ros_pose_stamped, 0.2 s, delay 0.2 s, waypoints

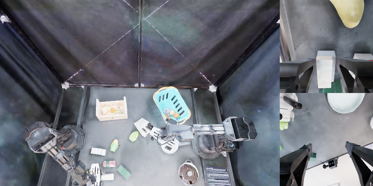R -37 -124 201, -9 3 -100, -50 -86 2, 62. L -219 211 27, 2 -21 -98, 100 8 0, 33. Camera -172 5 1142, 43 -1 -90, 2 -100 2
right_pose: {position: {x: -0.0366, y: -0.1239, z: 0.2010}, orientation: {x: -0.964, y: 0.261, z: 0.048, w: 0.002}}
right_gripper: {position: 0.0624}
left_pose: {position: {x: -0.2192, y: 0.2112, z: 0.0272}, orientation: {x: 0.675, y: 0.730, z: -0.072, w: 0.080}}
left_gripper: {position: 0.0331}

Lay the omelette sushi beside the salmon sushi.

right_pose: {position: {x: -0.0366, y: -0.1239, z: 0.2013}, orientation: {x: -0.964, y: 0.261, z: 0.048, w: 0.002}}
right_gripper: {position: 0.0638}
left_pose: {position: {x: -0.2192, y: 0.2112, z: 0.0172}, orientation: {x: 0.671, y: 0.733, z: -0.072, w: 0.079}}
left_gripper: {position: 0.0000}
